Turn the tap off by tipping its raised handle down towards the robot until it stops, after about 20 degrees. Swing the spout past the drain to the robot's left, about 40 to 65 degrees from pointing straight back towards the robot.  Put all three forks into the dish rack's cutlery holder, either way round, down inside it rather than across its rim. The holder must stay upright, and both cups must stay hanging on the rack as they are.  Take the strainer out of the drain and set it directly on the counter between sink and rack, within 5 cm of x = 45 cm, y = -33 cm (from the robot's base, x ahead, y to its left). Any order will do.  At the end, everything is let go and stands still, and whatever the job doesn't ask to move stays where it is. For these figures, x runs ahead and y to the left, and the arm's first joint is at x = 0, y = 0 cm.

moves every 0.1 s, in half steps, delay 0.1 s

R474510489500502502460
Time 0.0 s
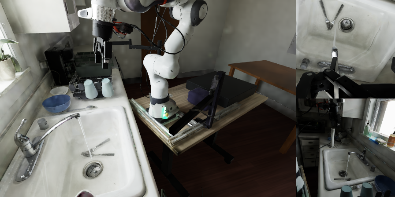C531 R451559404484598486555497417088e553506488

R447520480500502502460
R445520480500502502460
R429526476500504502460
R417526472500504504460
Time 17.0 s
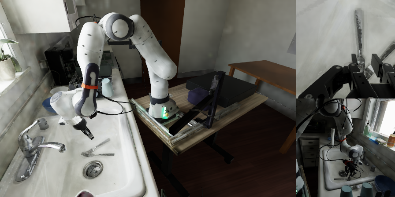C531 R412678423522595521570499429030e463522440

R478526495
R478522493
R478518493
R478518493
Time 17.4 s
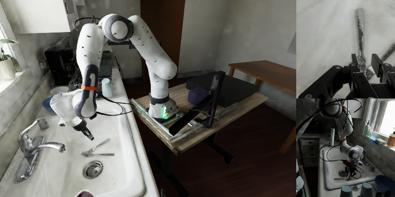C531 R412679423523595522571499429030e462523440

R478518495
R482518497
R486514498
R492508500
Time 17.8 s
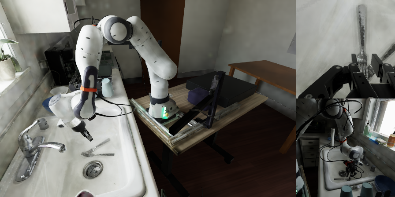C531 R410681422522595522571500430030e461525439

R496502500
hold
R502496500
R502496500
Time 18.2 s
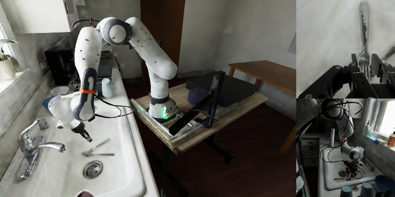C531 R409682422521595523572501430030e460526438

R504496500
R504496500
R504496500
R504496500
R504496500
R504496500
R504496500
R504496500
R504496500
R504496500
R504496500
R504496500
R504496502
R504498502
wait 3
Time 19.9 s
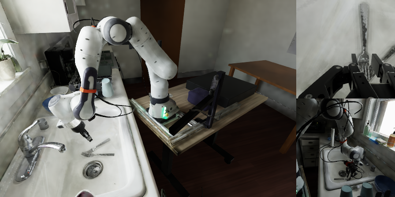C531 R410681422521595523572501430030e461525438

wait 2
R512526504
R526552507
R534572509498502500500
R532580511
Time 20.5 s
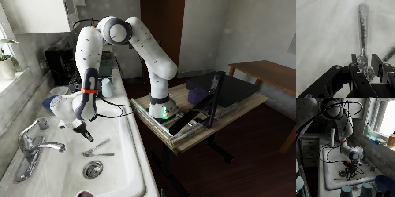C531 R413684423521595522572500430030e460526438

R526578509
R516568508
R510556506502506500500
R504546504
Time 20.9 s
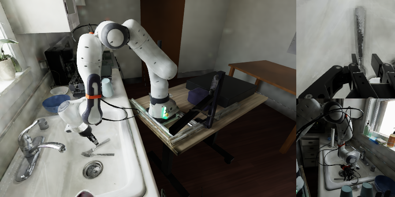C531 R417693425522595521572499431030e457530437

R500540502502506502500
R496538500
R494538500
R494538500
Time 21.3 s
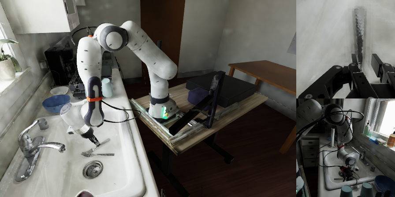C531 R419696425523595521572498430030e456532436

R494540500
R492536500
R490532498
R488526498
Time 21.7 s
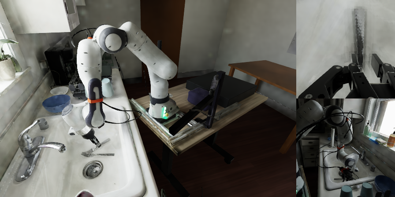C531 R420698426523595521572498430030e455534436

R486524496
R486522496
R486522496
R488520496
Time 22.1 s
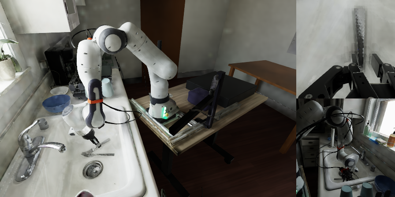C531 R419699425523595521571499429030e455535436

R492516498
R494510498
R498504500
hold
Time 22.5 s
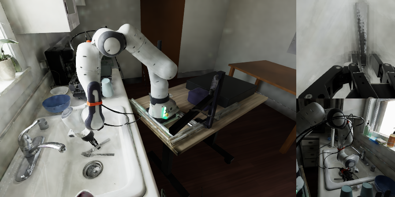C531 R418701425522595521570500428030e454537435

hold
hold
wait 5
R500498502500498500470
R500498502500498500470
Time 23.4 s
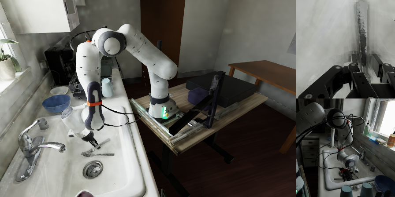C531 R418701425522595522570500429027e454537435

R502498500500500500474
R504500500500500500482
R504500500500500500482
R504500500500500500482
R504500500
R504500500
R504500500
R504500500
R504480500
R504462500
R504432500
R502402500
